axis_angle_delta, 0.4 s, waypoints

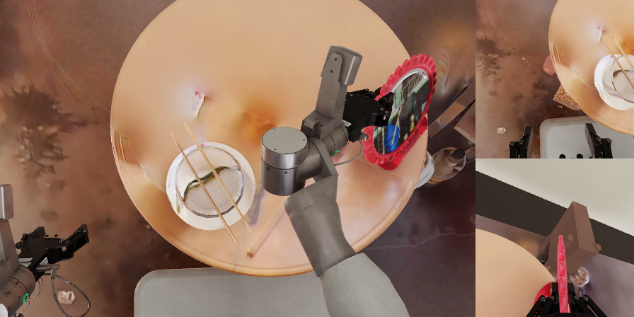R 470 -265 202, 52 -72 -46, -59 -69 41, 11. L 260 278 202, 54 -20 -82, -2 -97 23, 69. Camera 147 -3 1199, 22 -1 -98, -4 -100 0

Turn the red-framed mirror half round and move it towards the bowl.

right position: -0.6 2.0 1.8; rotation: -0.01 -0.01 1.00 12.5; gripper: 0.0
left position: 0.0 0.0 0.0; gripper: 6.9
